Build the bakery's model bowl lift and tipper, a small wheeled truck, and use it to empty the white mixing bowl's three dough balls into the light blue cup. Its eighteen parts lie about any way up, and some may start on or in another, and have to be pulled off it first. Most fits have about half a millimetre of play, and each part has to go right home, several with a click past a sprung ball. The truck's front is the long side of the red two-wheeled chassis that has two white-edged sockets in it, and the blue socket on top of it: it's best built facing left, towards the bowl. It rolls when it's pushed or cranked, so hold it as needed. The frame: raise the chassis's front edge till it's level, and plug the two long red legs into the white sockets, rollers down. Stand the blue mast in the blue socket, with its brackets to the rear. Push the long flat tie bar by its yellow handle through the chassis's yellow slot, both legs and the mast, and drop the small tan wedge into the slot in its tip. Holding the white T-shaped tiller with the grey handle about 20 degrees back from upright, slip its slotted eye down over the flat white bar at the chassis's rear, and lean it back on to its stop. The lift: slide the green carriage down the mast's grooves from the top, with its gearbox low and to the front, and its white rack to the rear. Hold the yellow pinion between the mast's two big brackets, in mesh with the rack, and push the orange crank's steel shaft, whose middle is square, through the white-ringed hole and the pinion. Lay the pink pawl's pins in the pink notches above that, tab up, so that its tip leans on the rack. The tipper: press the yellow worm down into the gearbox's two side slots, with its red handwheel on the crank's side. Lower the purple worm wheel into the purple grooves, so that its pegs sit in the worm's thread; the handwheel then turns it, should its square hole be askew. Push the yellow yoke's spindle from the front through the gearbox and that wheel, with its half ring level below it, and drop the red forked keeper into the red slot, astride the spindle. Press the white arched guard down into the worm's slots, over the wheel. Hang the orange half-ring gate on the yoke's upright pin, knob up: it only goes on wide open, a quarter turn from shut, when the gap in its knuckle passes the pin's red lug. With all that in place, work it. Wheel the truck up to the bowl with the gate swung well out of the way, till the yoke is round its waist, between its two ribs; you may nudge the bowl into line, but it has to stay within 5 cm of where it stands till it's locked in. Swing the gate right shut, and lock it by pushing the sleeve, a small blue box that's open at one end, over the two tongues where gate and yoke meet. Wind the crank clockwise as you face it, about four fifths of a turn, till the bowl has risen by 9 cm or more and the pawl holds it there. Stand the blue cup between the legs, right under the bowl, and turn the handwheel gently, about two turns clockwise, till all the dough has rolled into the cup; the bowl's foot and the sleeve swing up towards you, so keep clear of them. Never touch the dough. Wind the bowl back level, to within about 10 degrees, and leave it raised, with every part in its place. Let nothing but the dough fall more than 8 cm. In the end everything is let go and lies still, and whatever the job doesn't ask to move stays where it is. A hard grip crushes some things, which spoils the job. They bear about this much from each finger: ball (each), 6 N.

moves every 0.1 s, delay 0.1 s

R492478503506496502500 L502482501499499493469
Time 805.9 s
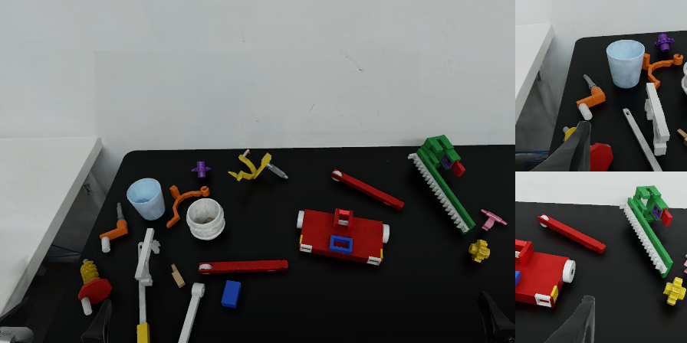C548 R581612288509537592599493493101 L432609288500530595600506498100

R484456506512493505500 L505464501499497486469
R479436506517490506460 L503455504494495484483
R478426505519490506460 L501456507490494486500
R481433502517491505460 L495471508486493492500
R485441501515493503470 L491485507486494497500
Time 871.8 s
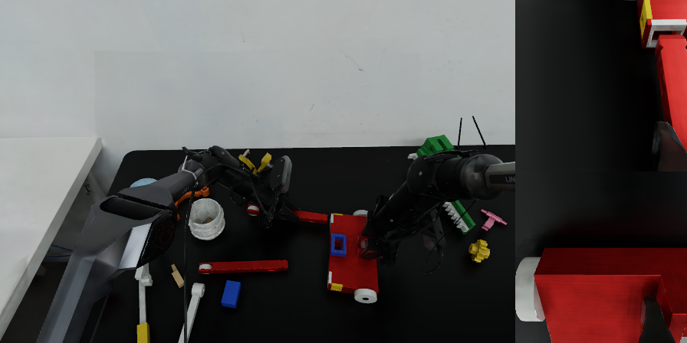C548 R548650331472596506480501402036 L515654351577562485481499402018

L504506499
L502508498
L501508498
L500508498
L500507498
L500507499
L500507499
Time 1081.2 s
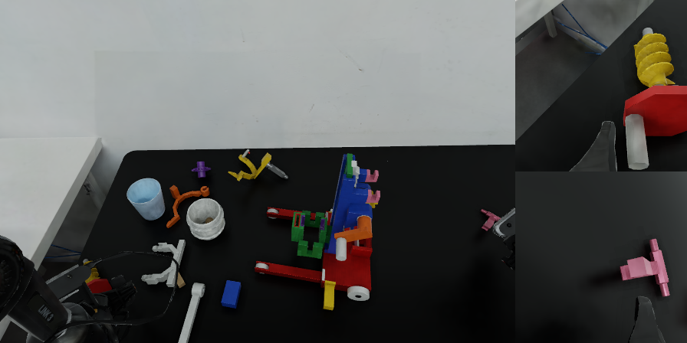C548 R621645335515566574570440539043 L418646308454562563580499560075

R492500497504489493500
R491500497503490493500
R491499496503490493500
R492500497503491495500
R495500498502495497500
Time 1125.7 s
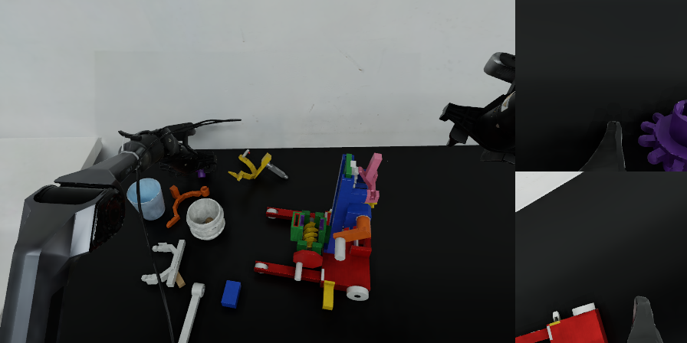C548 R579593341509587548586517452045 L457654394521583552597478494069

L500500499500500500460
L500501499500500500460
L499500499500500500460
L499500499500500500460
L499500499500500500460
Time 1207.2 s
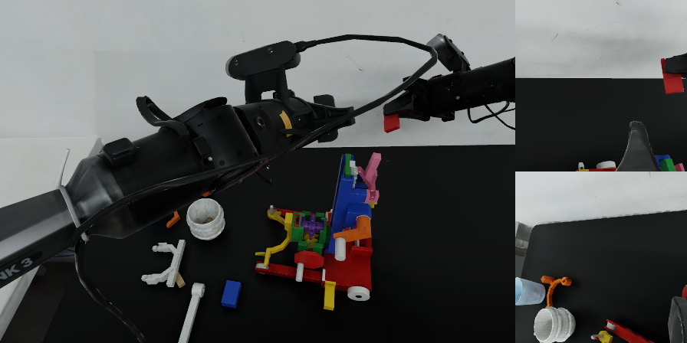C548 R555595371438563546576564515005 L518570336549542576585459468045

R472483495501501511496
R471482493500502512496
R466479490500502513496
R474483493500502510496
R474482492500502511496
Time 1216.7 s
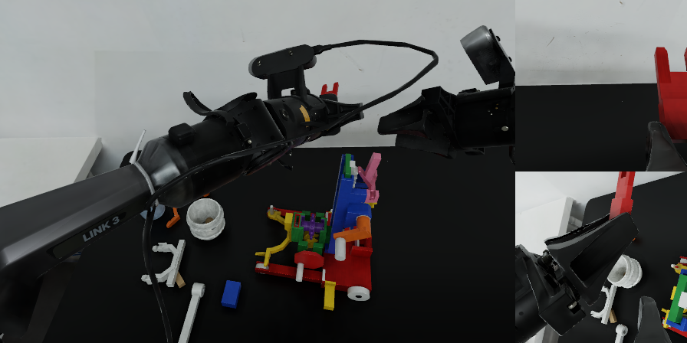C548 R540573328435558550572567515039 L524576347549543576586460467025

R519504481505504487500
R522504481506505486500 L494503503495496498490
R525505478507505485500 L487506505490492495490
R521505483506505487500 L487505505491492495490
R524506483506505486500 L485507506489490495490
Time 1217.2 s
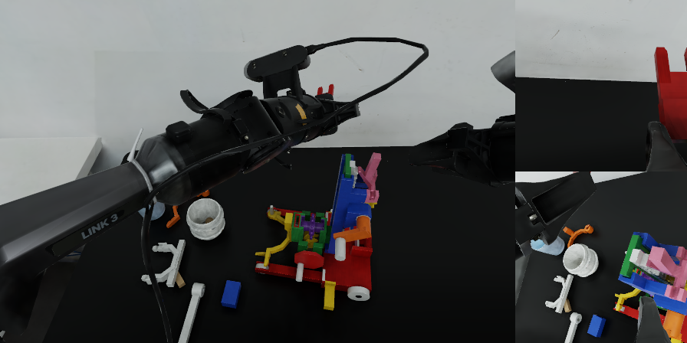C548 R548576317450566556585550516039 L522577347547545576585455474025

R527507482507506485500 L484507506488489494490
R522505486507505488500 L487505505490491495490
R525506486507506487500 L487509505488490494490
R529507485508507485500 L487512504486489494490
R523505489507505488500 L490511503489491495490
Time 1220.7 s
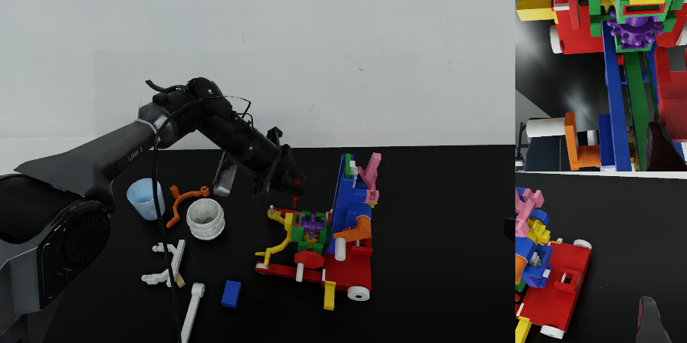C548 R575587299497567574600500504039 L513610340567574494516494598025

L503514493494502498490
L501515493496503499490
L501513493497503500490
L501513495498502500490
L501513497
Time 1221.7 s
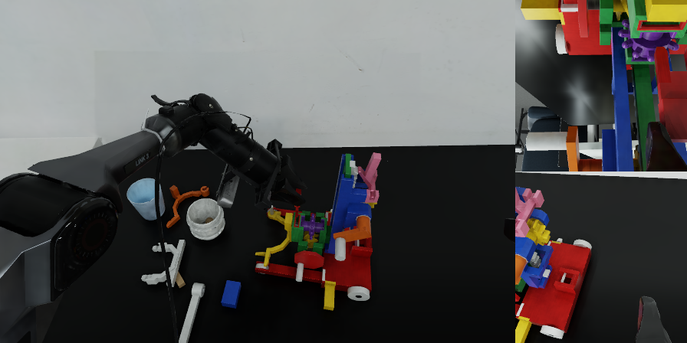C548 R575587299497567574600500504039 L514616339569572490516498599025

L502506496498502499490
L501506496498502499490
L501505496
L500504496
L500502497
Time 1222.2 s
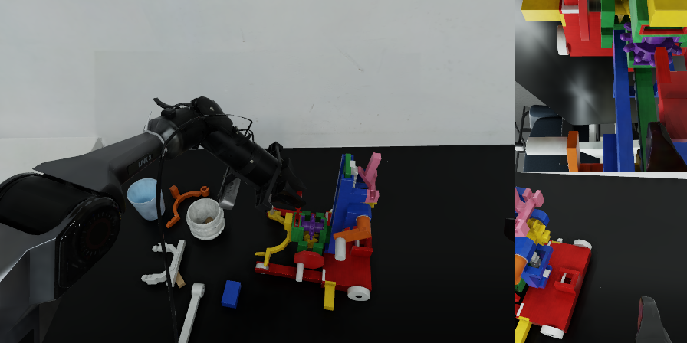C548 R575587299497567574600500504039 L514617339569572489516499599025

L500501497
hold
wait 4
L499502500
L498505499
L498506499
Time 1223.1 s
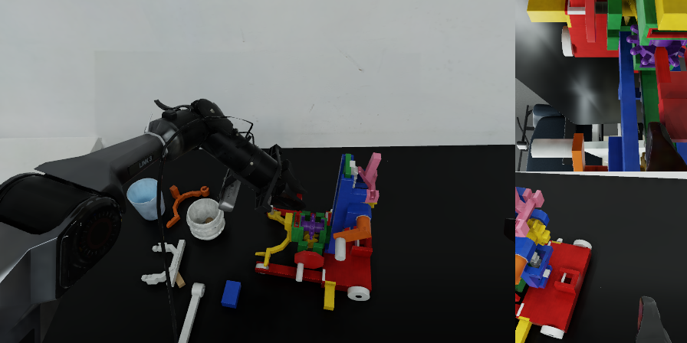C548 R575587299497567574600500504039 L514618338569571488517500598025

L498504501
L499501503
L500500504
L500500504
L500500504
L500500504
L500500503
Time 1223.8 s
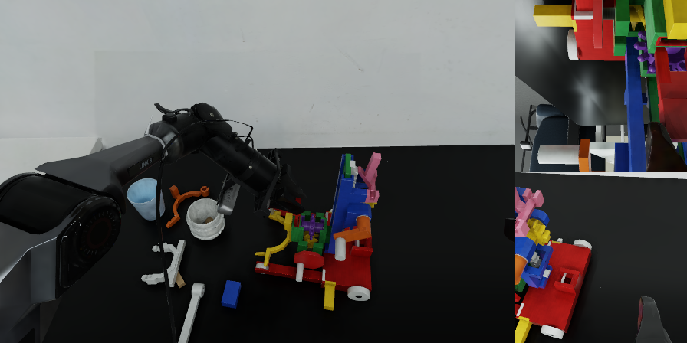C548 R575587299497567574600500504039 L513619337569571487518501598025

L500500502
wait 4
L500501500
L500503500
L500504500
L499505501
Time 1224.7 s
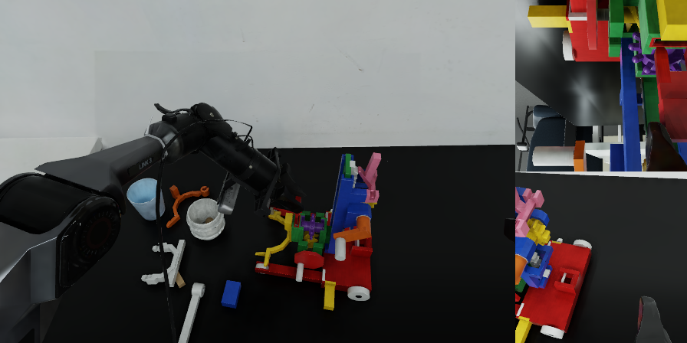C548 R575587299497567574600500504039 L513619338569571488517500598025

L499505501
L499506501
L500507500
L501508500
L501509500
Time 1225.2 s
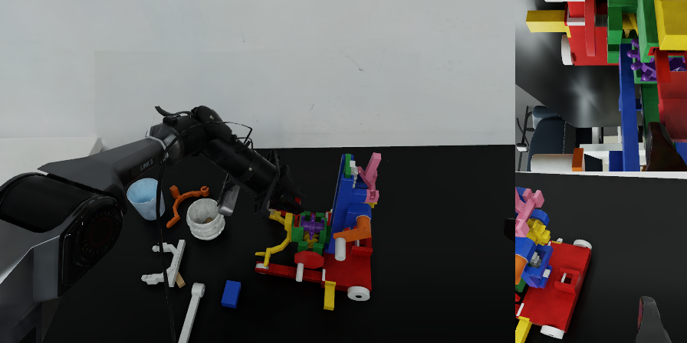C548 R575587299497567574600500504039 L513621338569571488517500599025

L501510500
L501511500
L501511500
L501510499
L502510500
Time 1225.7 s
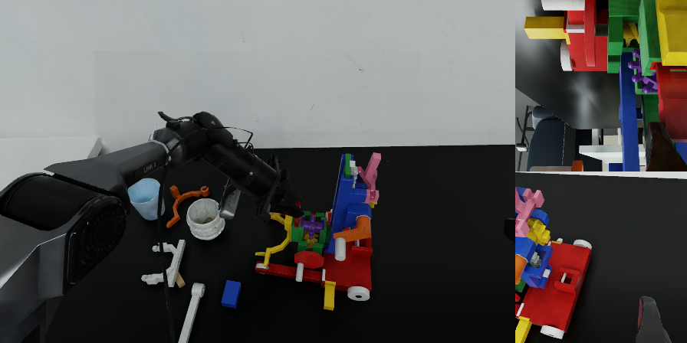C548 R575587299497567574600500504039 L514624338569571488517500599025

L501510499499501501490
L500511499
L499510499
L499510499
L499510498499500502490
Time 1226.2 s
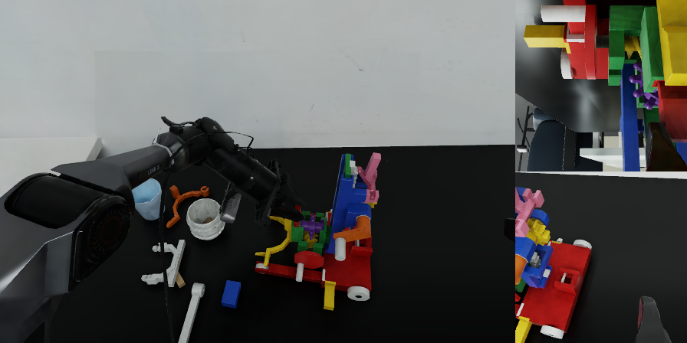C548 R575587299497567574600500504039 L514627338569571487517501598025

L499510498
L499509498
L499509498
L499508498
L499508497
L499505498
L499502499499500501490
L499502499
L499502499
L499502499
L499502500
L499502500
L499502500
L499502500
L500502499
hold
L501499500500500500519
L502495500501500499519
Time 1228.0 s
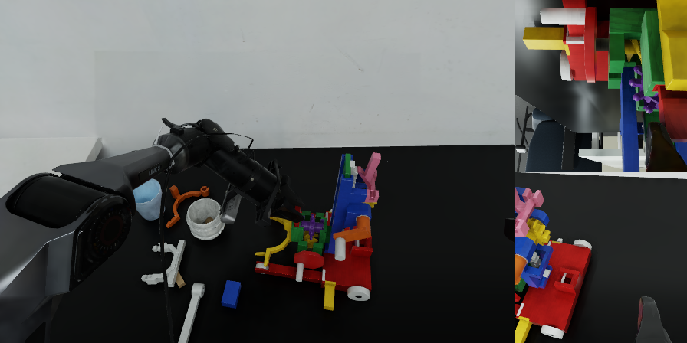C548 R575587299497567574600500504039 L514627338569571487517501599026

L502496500501501499516
L503493500
L496485502
L489478503
L484472502
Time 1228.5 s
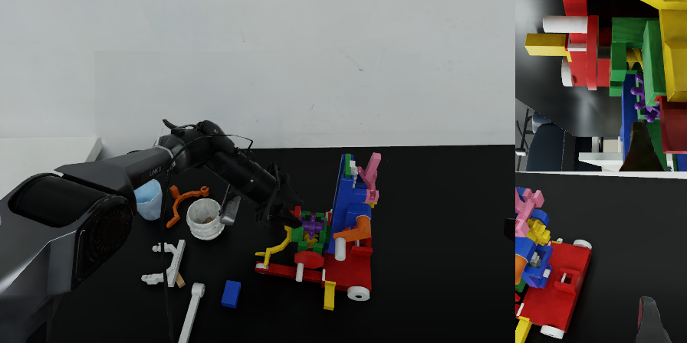C548 R575587299497567574600500504039 L513629338568572487517502599043

L480466503502501497500
L473463499503501502500
L467464495503502507500
L463466490503502511500
L461467488504501513540
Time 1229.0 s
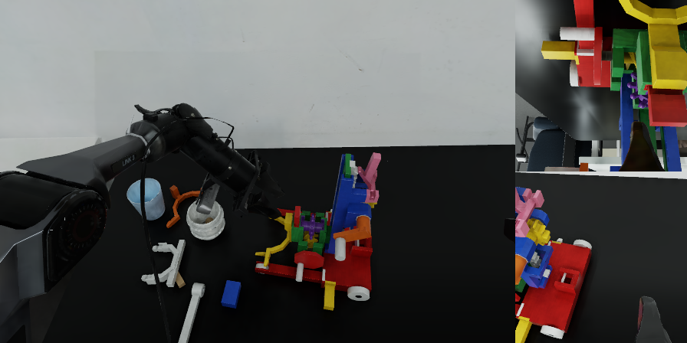C548 R575587299497567574600500504039 L502621339564576488516502599043

L461467488506499515540
L469472489506499512540
L469474490506498514522
L466476490507497516509
L461479489507496519500
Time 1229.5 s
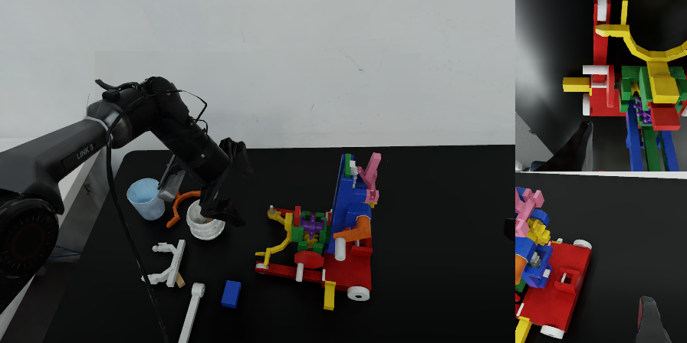C548 R575587299497567574600500504039 L487613337546588495514498599099

L459482489507496521500
L459491489505495522500
L460498488503495522500
L462507490501496522500
L463513493501496522500
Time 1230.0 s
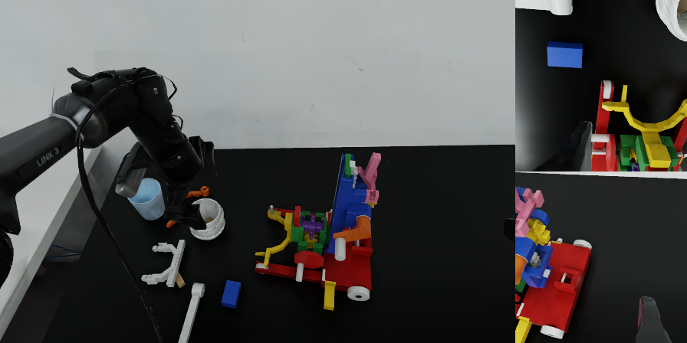C548 R575587299497567574600500504039 L470611334517598504507495600099

L475508496501497515500
L479513498500498513500
L480520500499499513500
L481524500498499513500
L480530500497500513500
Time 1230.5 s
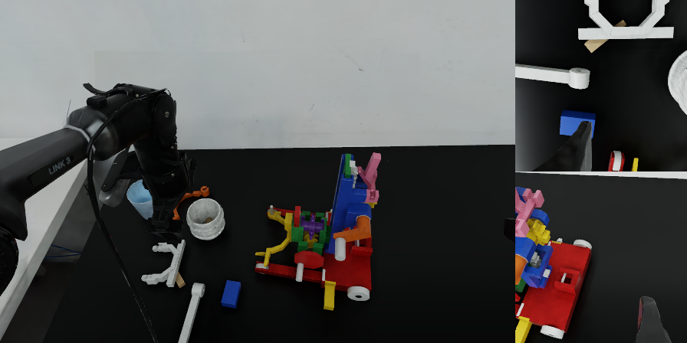C548 R575587299497567574600500504039 L458619333493600502504498600099

L481533499496500513500
L483533499496500512500
L489524499497501509500
L491519497497501506500
L493516497497501505500
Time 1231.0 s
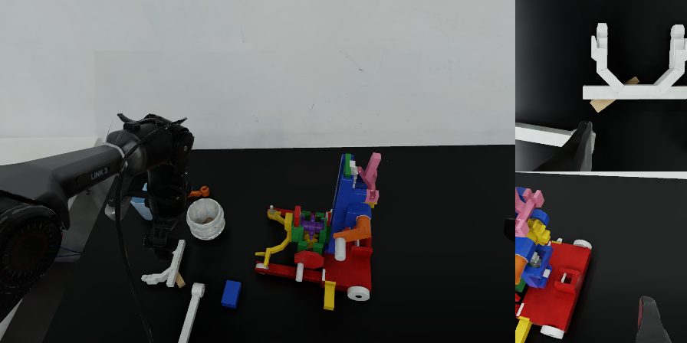C548 R575587299497567574600500504039 L451633333476597497503504600099

L494515497497501504500
L495514497497501504500
L497510497498501503500
L498508497499501502500
L499506498499501502500
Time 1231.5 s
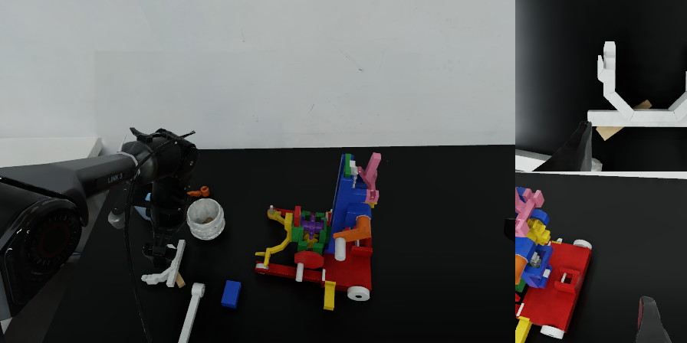C548 R575587299497567574600500504039 L448640332470595493503508600099

L499505498
L498505498498501502500
L499506498
L500503498
hold
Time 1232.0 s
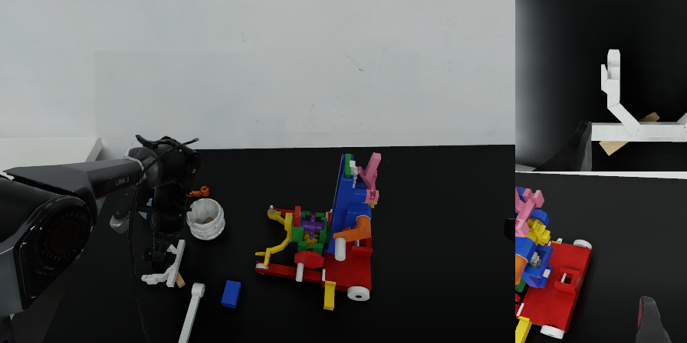C548 R575587299497567574600500504039 L446643331467594491504510599099

L501498499
L502497499
L502497499
L502497500
L501497499
L501498500
L501498500
L501498500
L500498500
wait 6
L496510499
L494518499
L492524498
L493524500
L492523500
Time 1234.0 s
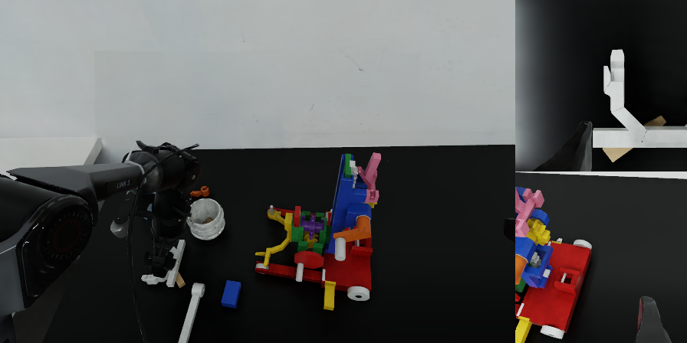C548 R575587299497567574600500504039 L446647330468594492505510599099

L493520500
L493518500
L493517500
L494517500
L495514500
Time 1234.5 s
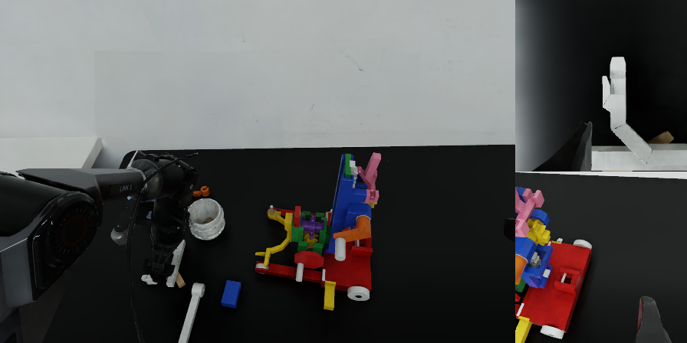C548 R575587299497567574600500504039 L444651330468594492505510599099

L495515499
L495517498
L496516498
L497514498
L497512498
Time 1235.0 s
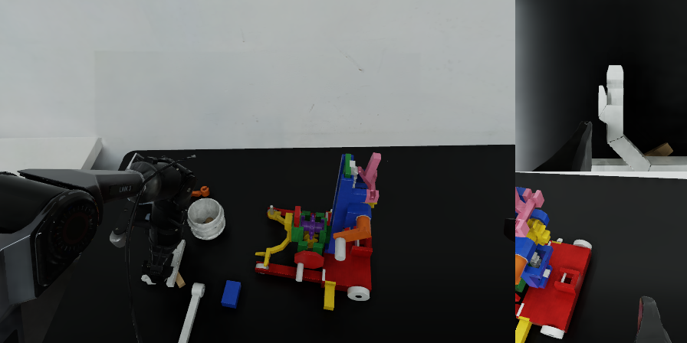C548 R575587299497567574600500504039 L443653330468594492504510599099

L498509499
L498508499
L498508500
L498507499
L499504500
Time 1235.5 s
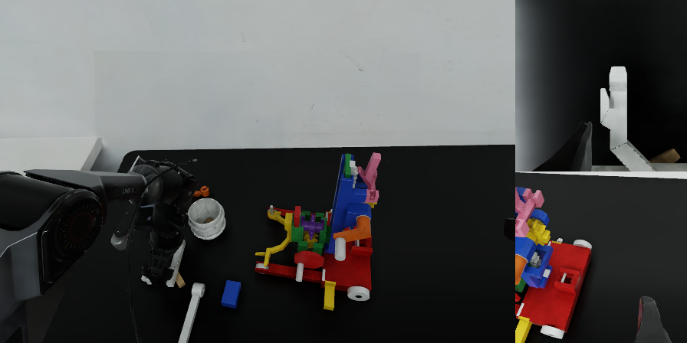C548 R575587299497567574600500504039 L443655330468594492505510599099

L500502500
hold
hold
L500501500500500500460
L500501500500500500460
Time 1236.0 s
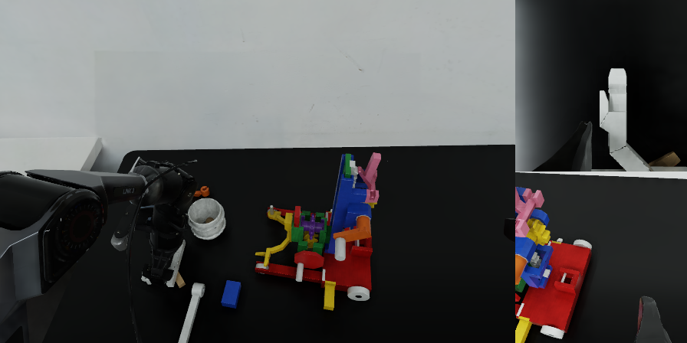C548 R575587299497567574600500504039 L442656330467594492504510599095

L500500500501500500460
L500500500500500500460
L500500500500500500460
L500492499
L500483499
L500475499
L499468498
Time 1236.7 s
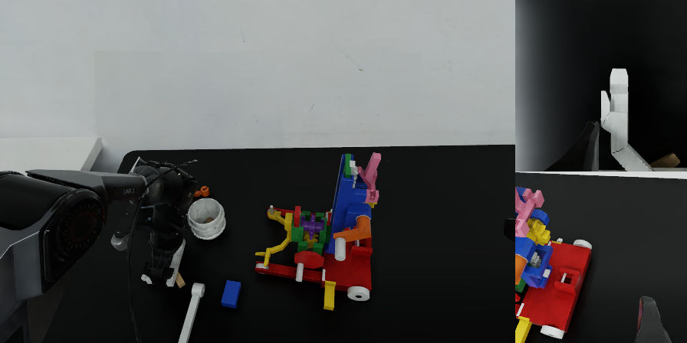C548 R575587299497567574600500504039 L442655330467594492505510599092

L500472499
L501480501
L502486502
L502488503
L502488503
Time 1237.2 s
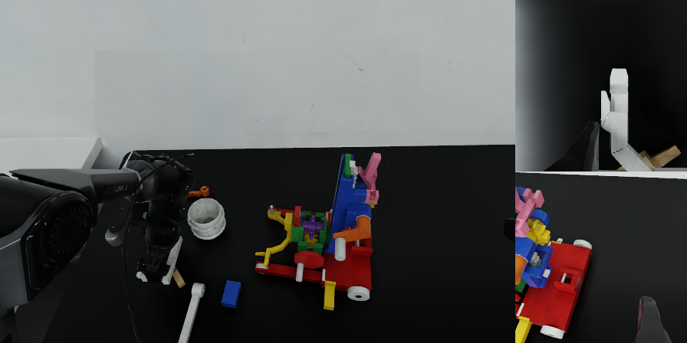C548 R575587299497567574600500504039 L442651329466594491505511599092

L502488503
L501490502
L501494501
L500497501
hold
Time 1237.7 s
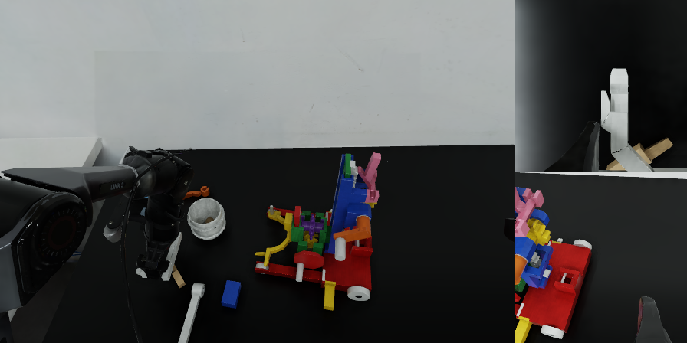C548 R575587299497567574600500504039 L442648329467594492504510599092

hold
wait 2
L499496485500495499490
L498492471499491497490
L497490460498487496490
L511483459496489490490
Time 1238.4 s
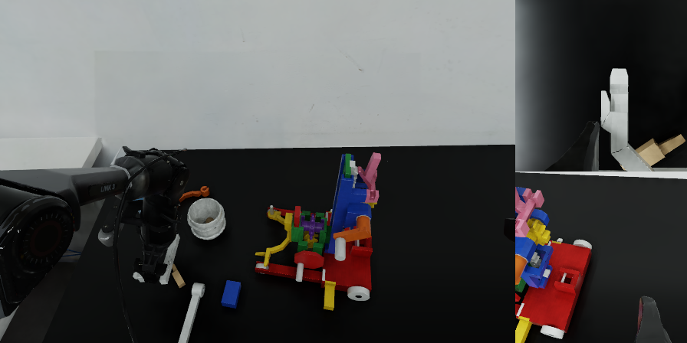C548 R575587299497567574600500504039 L442645325469595490500511599092

L526474461495492484490
L539469470494498480490
L544469476493503478490
L545472482494508478490
L546472488496510477490
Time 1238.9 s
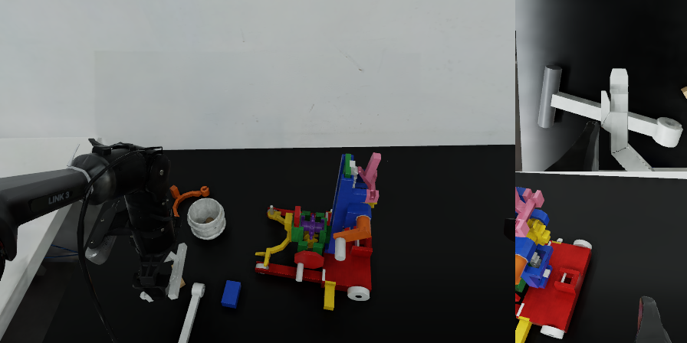C548 R575587299497567574600500504039 L453634313492598482496518598092

L546471493498511478490
L545471495499511478490
L545472499501511478490
L545473503503511478490
L545474507505510478490
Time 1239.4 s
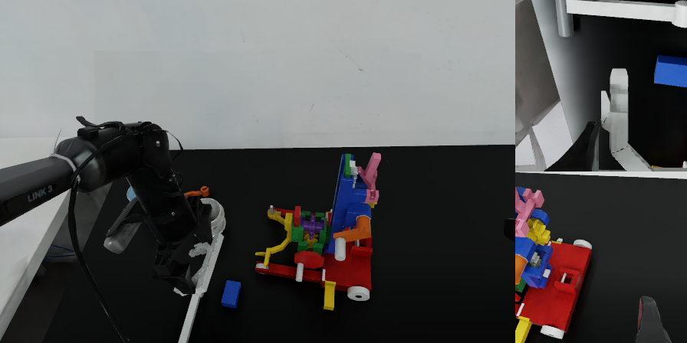C548 R575587299497567574600500504039 L471622311520596480516517597092

L544474509506509478490
L544474511506509478490
L544474511506509478490
L544475512506509478490
L544478511505508478490
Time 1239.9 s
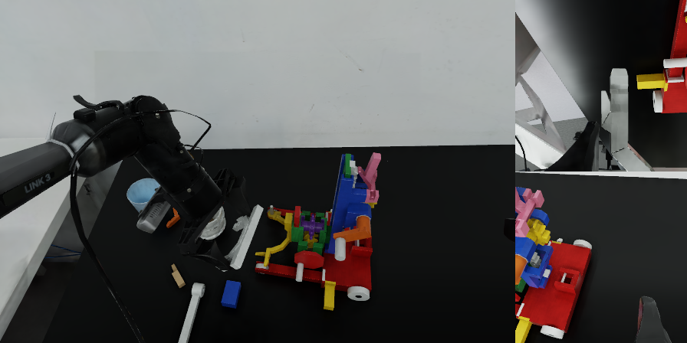C548 R575587299497567574600500504039 L488610315546587485531501595092

L543481513504507477490
L542482515503507477490
L530490512501504484490
L530493514500503484490
L534495516499502481490
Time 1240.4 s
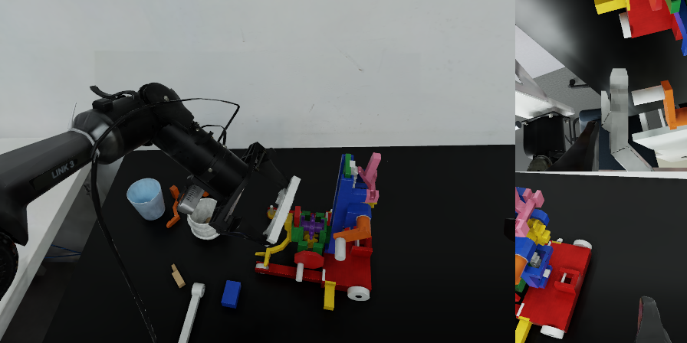C548 R575587299497567574600500504039 L503601321567572484537485592092

L537502522496501478490
L537510526493499477490
L526511520494498484490
L519520518491496488490
L515527520489494489490
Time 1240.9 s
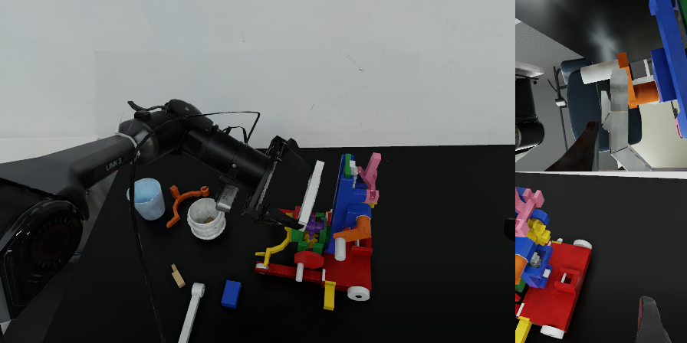C548 R575587299497567574600500504039 L515603328583552481532482593092

L512528520489494491490
L509532519489493493490
L505531518489493495490
L504530517490493496490
L502527515492493497490
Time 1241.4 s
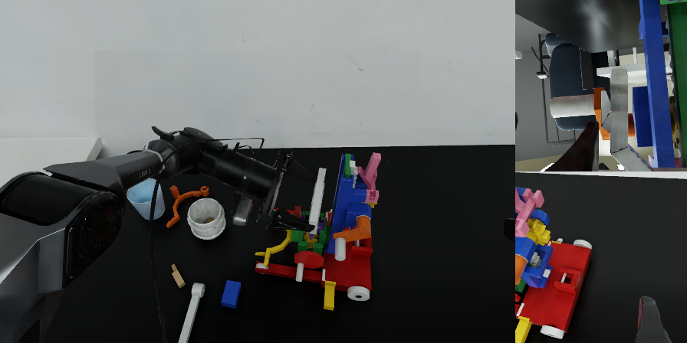C548 R575587299497567574600500504039 L520615334589541480525494597092

L502523513494494498490
L501519510496495499490
L501518508498496500490
L500516506499497500490
L500513505
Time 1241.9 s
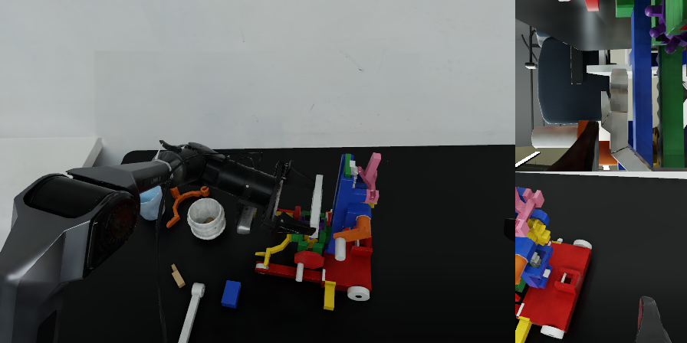C548 R575587299497567574600500504039 L520621336591538481521499598092

L500513504
L500515504
L500516504498498501490
L499517504498498501490
L499513504
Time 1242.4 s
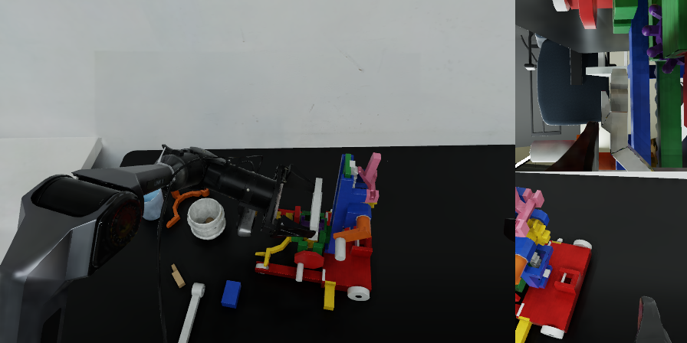C548 R575587299497567574600500504039 L520624336591537481521499598092

L500510504
L500507504
L500507504
L500507504
L500507504
L500506504
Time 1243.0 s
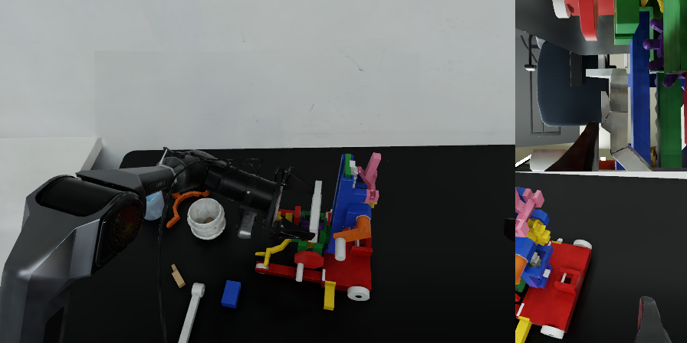C548 R575587299497567574600500504039 L520626336591537481520500598092

L499504502
hold
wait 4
L500503499
L500506499
L500506499
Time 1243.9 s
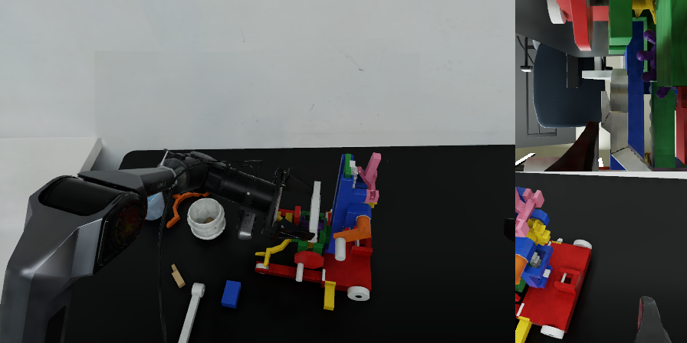C548 R575587299497567574600500504039 L520627337591538482519500598092

L499505499
L499503499
L499502499
L500502499
L500502498
L500502499
L500502499
hold
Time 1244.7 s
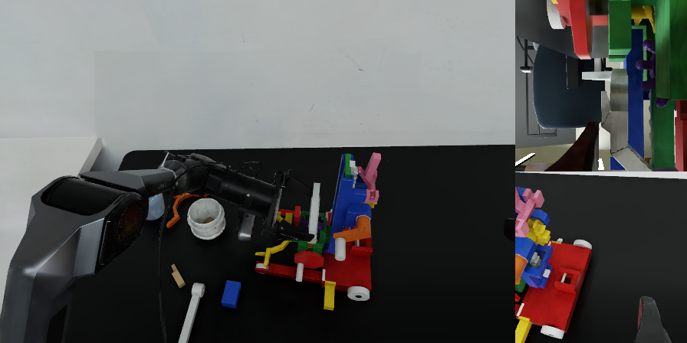C548 R575587299497567574600500504039 L520628337591538483519500598092

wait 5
L500502499
L500504499
L500505500
L500505500
L501507500
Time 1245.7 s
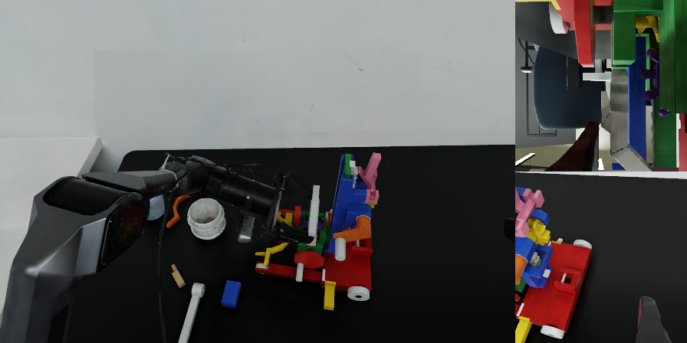C548 R575587299497567574600500504039 L520630337591538482519500598092

L501508501
L500510500
L500512500
L499511500500500501490
L499509500
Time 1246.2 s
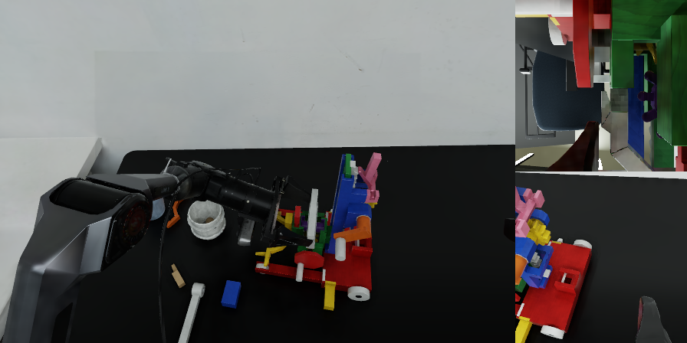C548 R575587299497567574600500504039 L520633337591537483518500598092

L499510499499500502490
L499512499
L499514499499500503490
L498516499499500504490
L498516499499500504490
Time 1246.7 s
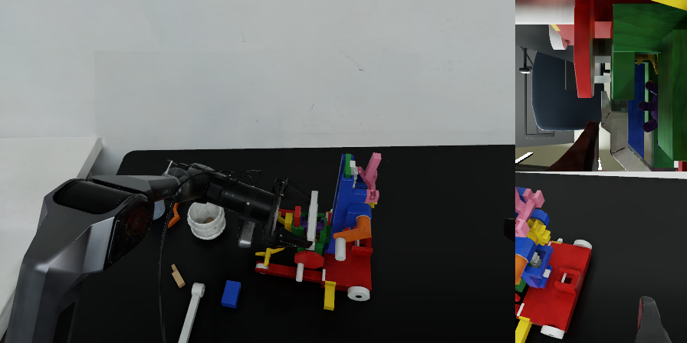C548 R575587299497567574600500504039 L520635337591537483518501598092

L497516498499500504490
L497516498500500504490
L497517498499500504490
L497519497499500505490
L496522497499500505490
L496524497498500506490
L495526497498499506490
L495529497498499506490
L494531497498499507490
L494533496498500507490
